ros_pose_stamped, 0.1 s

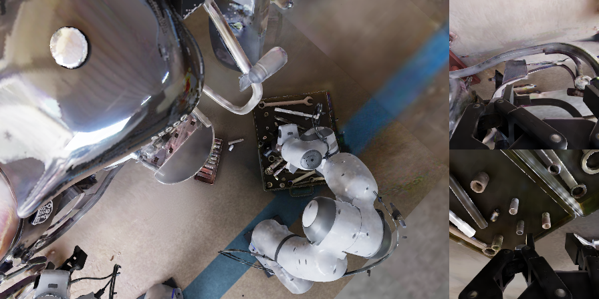R 371 -460 61, 43 8 -90, -34 94 -8, 46. L 348 323 367, 47 1 -88, -2 100 0, 88. Camera 314 -201 1399, 8 -6 -100, -50 -87 1
right_pose: {position: {x: 0.3706, y: -0.4603, z: 0.0614}, orientation: {x: -0.178, y: 0.959, z: 0.002, w: 0.222}}
right_gripper: {position: 0.0461}
left_pose: {position: {x: 0.3483, y: 0.3232, z: 0.3673}, orientation: {x: -0.011, y: 0.970, z: 0.000, w: 0.242}}
left_gripper: {position: 0.0885}

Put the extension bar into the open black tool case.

right_pose: {position: {x: 0.3873, y: -0.4378, z: 0.0645}, orientation: {x: -0.287, y: 0.935, z: 0.024, w: 0.209}}
right_gripper: {position: 0.0462}
left_gripper: {position: 0.0886}
